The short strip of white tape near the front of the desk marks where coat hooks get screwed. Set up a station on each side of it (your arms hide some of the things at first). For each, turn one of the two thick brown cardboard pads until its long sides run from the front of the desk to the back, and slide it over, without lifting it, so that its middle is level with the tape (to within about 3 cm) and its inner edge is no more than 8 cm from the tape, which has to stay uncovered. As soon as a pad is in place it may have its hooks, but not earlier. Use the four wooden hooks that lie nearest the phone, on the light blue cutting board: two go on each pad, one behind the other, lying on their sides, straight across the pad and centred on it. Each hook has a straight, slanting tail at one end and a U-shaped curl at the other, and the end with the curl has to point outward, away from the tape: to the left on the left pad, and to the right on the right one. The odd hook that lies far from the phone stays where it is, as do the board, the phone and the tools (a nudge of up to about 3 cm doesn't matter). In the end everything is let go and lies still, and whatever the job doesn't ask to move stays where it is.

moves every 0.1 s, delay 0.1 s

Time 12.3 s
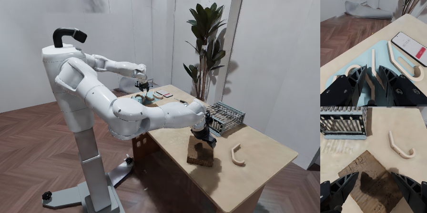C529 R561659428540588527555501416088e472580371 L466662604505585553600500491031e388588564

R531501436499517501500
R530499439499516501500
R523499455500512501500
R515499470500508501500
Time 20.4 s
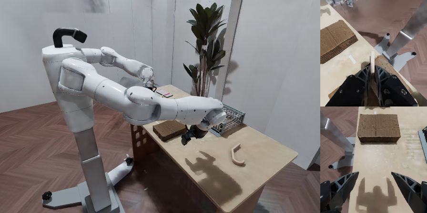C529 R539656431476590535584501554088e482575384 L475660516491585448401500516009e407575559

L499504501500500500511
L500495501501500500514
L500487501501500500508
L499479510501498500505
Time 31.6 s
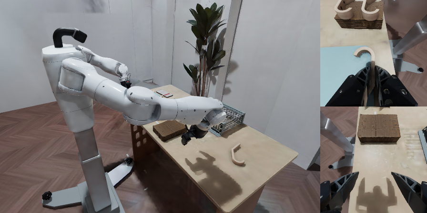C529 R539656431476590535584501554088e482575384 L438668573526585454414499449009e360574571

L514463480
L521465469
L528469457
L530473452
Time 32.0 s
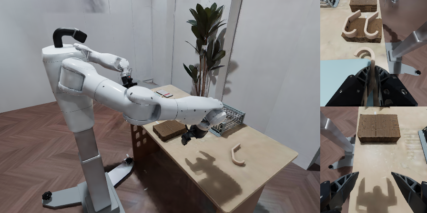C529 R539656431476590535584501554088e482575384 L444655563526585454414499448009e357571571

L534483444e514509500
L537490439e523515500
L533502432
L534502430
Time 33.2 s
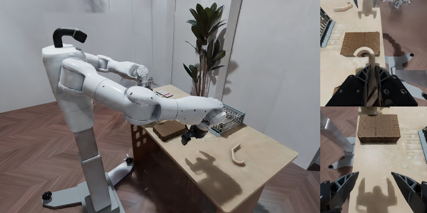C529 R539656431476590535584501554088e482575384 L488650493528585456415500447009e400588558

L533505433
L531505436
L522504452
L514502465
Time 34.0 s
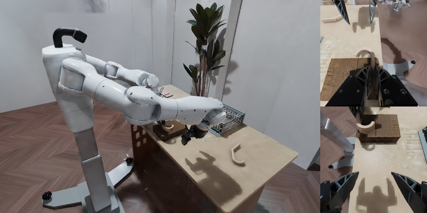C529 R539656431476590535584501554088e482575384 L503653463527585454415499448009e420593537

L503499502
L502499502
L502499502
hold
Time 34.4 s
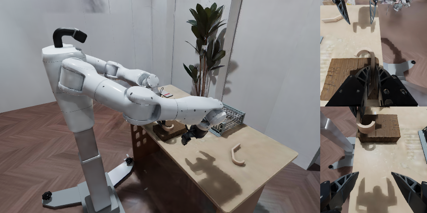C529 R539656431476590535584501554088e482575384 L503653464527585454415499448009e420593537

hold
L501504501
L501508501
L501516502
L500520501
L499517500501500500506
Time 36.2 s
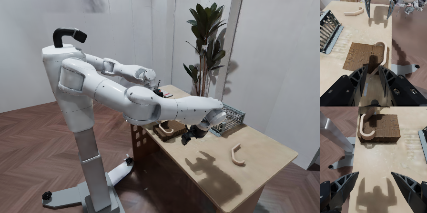C529 R539656431476590535584501554088e482575384 L502649487536584460427500432027e410590550

L495498576501483501505
L493503575501483502500
L493503574501483501500
L492503573500483501500
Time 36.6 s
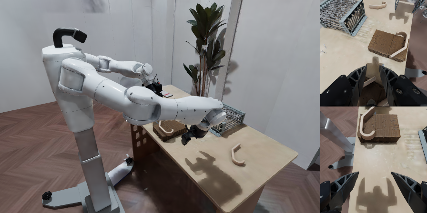C529 R539656431476590535584501554088e482575384 L501648515544585471444500417031e398588559

L492504573500483501500e475489515
L493504574501483501500e479487513
L494500576501483500500
L495503573501483500505
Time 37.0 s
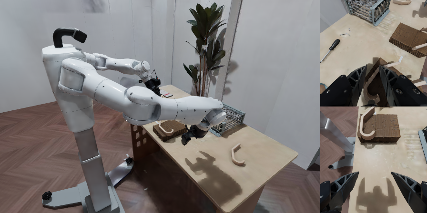C529 R539656431476590535584501554088e482575384 L498649542549585481464500407031e390586564

L493510572501483501505
L493517568500484501500
L494521567500484500500
L494523563500485500500
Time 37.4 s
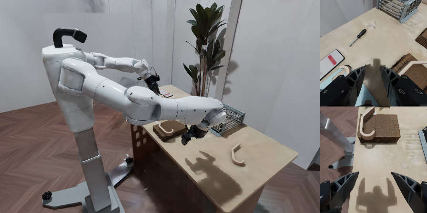C529 R539656431476590535584501554088e482575384 L497653570552585493486501401036e386585566

L494522559500486501500
L496516541500490501500
L498511526500493501500
L501505510
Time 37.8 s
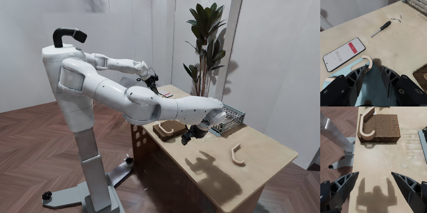C529 R539656431476590535584501554088e482575384 L494660591551586502504500400036e388586565

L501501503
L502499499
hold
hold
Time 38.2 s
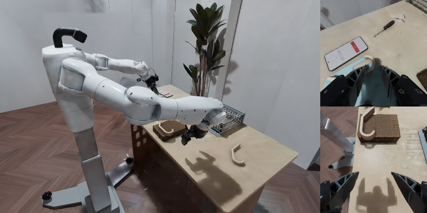C529 R539656431476590535584501554088e482575384 L494661593551586503506500400036e390586564

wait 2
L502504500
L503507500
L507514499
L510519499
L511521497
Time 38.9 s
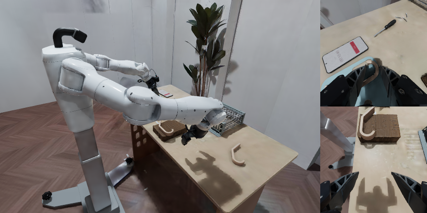C529 R539656431476590535584501554088e482575384 L496665594552586503506501400036e393587562

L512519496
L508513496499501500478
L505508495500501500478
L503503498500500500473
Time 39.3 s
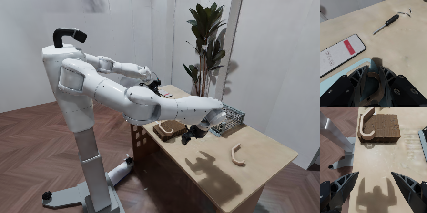C529 R539656431476590535584501554088e482575384 L499671593551586503505500400022e399589559

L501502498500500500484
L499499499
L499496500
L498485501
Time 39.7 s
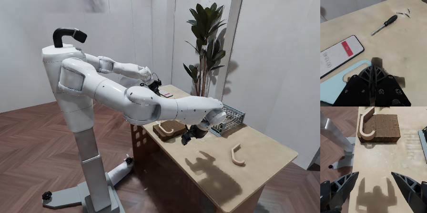C529 R539656431476590535584501554088e482575384 L500671592552586502504500400000e399589559

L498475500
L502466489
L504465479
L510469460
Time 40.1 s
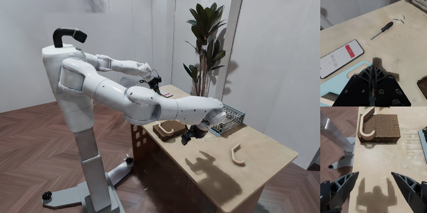C529 R539656431476590535584501554088e482575384 L501661589551586503505500400000e396588561

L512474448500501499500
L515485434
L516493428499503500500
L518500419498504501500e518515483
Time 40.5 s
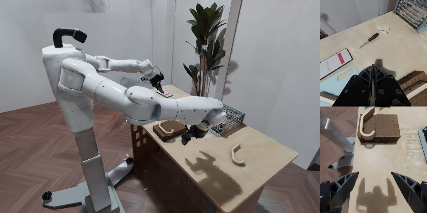C529 R539656431476590535584501554088e482575384 L506651569552585504506502400000e395590560

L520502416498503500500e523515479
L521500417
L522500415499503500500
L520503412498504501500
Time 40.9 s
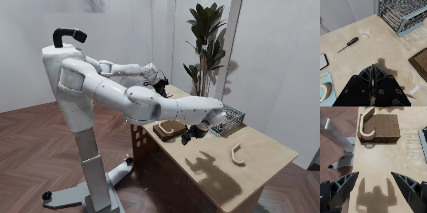C529 R539656431476590535584501554088e482575384 L515651537552585504504502400000e405597550

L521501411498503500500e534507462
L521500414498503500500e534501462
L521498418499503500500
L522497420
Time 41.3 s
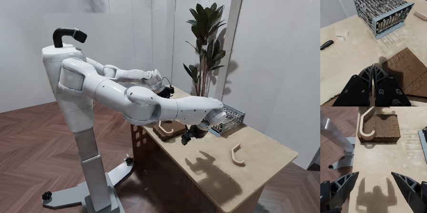C529 R539656431476590535584501554088e482575384 L522652509551586502502501400000e416600536

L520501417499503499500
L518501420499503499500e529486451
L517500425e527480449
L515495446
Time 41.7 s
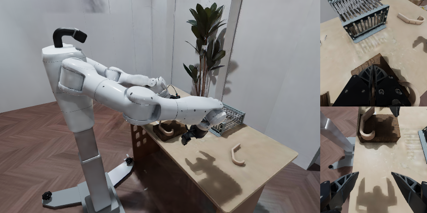C529 R539656431476590535584501554088e482575384 L529654480551586501501501400000e427598518

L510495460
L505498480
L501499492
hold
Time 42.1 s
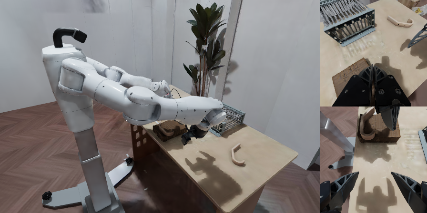C529 R539656431476590535584501554088e482575384 L532653467552585500500500400000e431594507

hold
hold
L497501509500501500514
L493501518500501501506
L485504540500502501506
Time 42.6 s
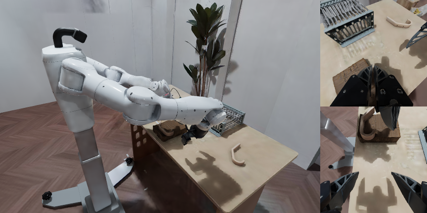C529 R539656431476590535584501554088e482575384 L532653468552585499498500400005e430594510

L480506555500502501500
L475509570500502502508e475502565
L474509574500502502507e472494566
L476504579501501501509
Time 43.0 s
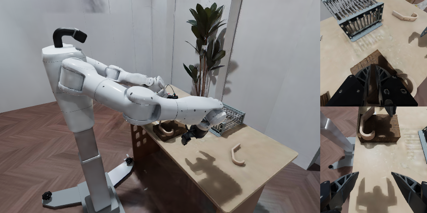C529 R539656431476590535584501554088e482575384 L523655486551586495492499400011e423597528

L475503579502501501506
L473505576502502501509
L473504576502502501506e465477548
L473503577502501501508e465472543
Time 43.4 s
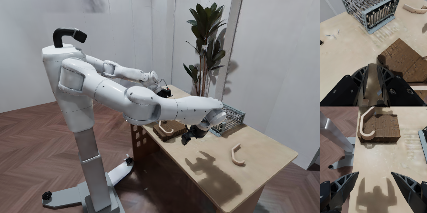C529 R539656431476590535584501554088e482575384 L513657512549587492487499401021e410593548

L476498579502501500506
L476498577501501500509
L474500575501501501506
L474501575502501501506
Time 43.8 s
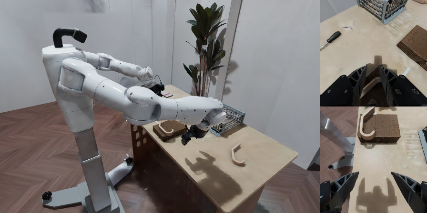C529 R539656431476590535584501554088e482575384 L503658538548587490482499402031e398584562

L474501575502501500500
L474502574501501500500
L474503573501501501500
L475503569501501501500
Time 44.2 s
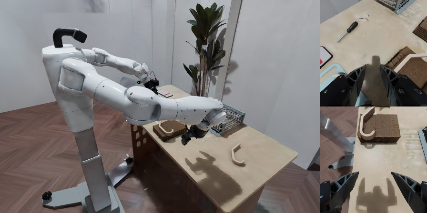C529 R539656431476590535584501554088e482575384 L493660564547588488477499403035e389577567

L477503565501502500500
L483502549
L488501534
L495500514
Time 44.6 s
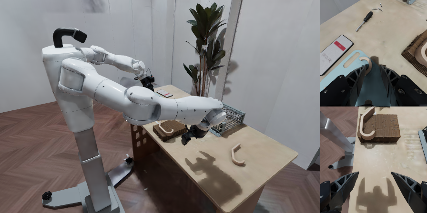C529 R539656431476590535584501554088e482575384 L484661587546588488475500403035e386574569

L498500506
hold
hold
L501503500
L502506500
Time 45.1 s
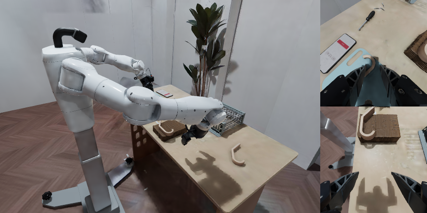C529 R539656431476590535584501554088e482575384 L484661589546588488475500403035e386575569

L506512497
L508518495500500501500
L509520494
L510520494
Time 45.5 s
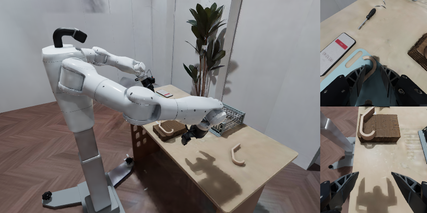C529 R539656431476590535584501554088e482575384 L486666589546588489476501403035e390577567

L508516494500500501486
L505513493499500501486
L503507495499500500470
L500504497500500500477
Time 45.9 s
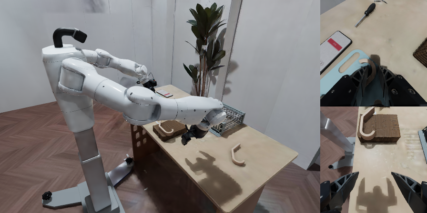C529 R539656431476590535584501554088e482575384 L489671587545588489476500403017e394580565

L500502498500500500490
L499501498499500500490
L499496499499500500490
L498490499
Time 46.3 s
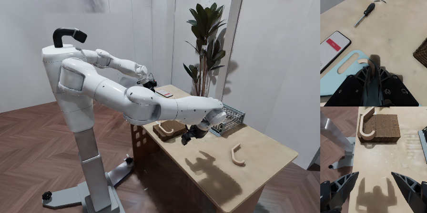C529 R539656431476590535584501554088e482575384 L489671587546588489475500403011e394579565

L498480500
L499472502
L500474503
L500480503
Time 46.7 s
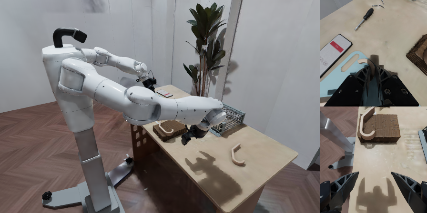C529 R539656431476590535584501554088e482575384 L488664586545589488475500403011e392576566

L500490502
L500495501
hold
hold
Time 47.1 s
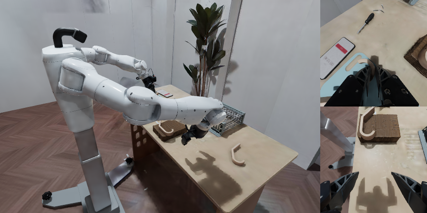C529 R539656431476590535584501554088e482575384 L488661586545588488475500403011e390574567

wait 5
L503496493
L506493486
L512486470
L515481458500499500490
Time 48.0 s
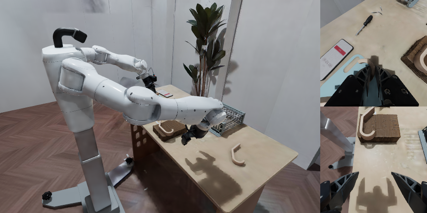C529 R539656431476590535584501554088e482575384 L490659582545588489476500403011e390574568

L520481446
L521484441
L523492433
L524499427500501500490
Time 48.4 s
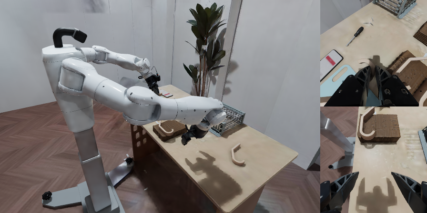C529 R539656431476590535584501554088e482575384 L498651563546588490478501402010e392574567

L524503422
L524505418499501501490
L525505418
L525505417
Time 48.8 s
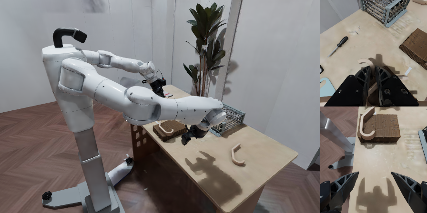C529 R539656431476590535584501554088e482575384 L508650537546588492481502402010e403581560

L525504418498501500490
L525503419e541505460
L523504420e541499457
L526499427500501500491
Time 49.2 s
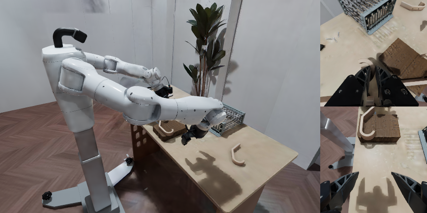C529 R539656431476590535584501554088e482575384 L517652508546589491481500402010e417586546

L525499429
L522502428
L519505432499501500491
L518506437e523491443
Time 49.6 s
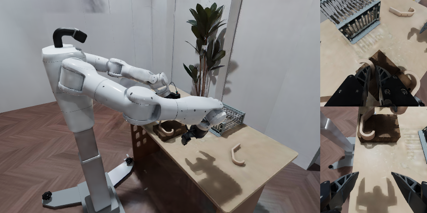C529 R539656431476590535584501554088e482575384 L527653484546589492482500402010e429586527

L512511453e515492455
L509510468501501499491
L504514486
L501516492
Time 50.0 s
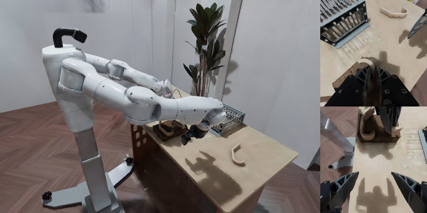C529 R539656431476590535584501554088e482575384 L532658468546589492482500402010e435584511

L500513497500500500508
L499509498
L499504498500500500515
L500502499500500500514
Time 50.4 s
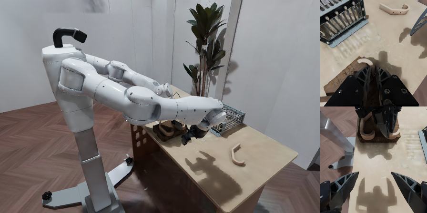C529 R539656431476590535584501554088e482575384 L532661468546589492482500402013e435585509

L500493499500500500513e502492505
L500484499500500499505e503488509
L497470505501500498506
L491466512
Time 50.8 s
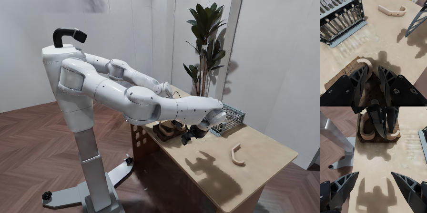C529 R539656431476590535584501554088e482575384 L531657466546589491482500402028e435583511

L482468521500500500509
L475472528500500500507
L479481527500499500507
L485489521e492488528
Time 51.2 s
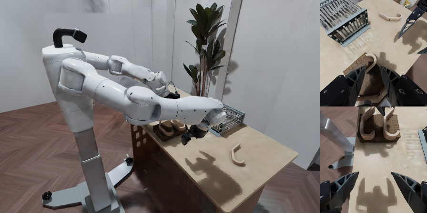C529 R539656431476590535584501554088e482575384 L523645472546588491482500402037e432580525

L492495511e497489514
L500496507
L502499502
hold
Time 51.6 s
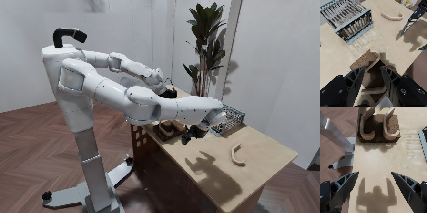C529 R539656431476590535584501554088e482575384 L520643476546589491482500402040e431578531

hold
hold
hold
hold
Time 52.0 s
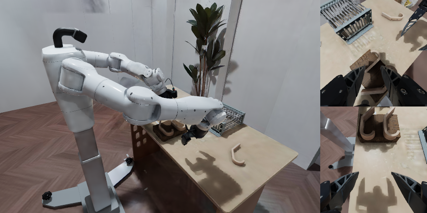C529 R539656431476590535584501554088e482575384 L520643476546589492483500402040e431578531

hold
hold
hold
hold
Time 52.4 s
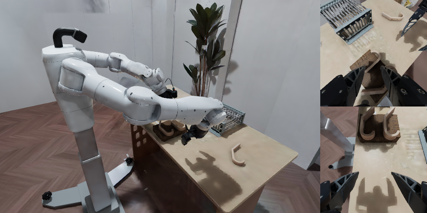C529 R539656431476590535584501554088e482575384 L520643476546589492483500402040e431578531

hold
hold
hold
hold
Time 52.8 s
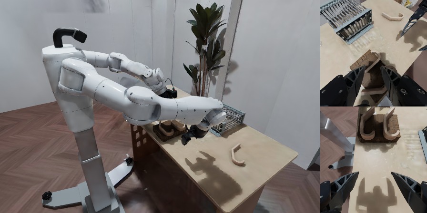C529 R539656431476590535584501554088e482575384 L520643476546589492483500402040e431578531

done
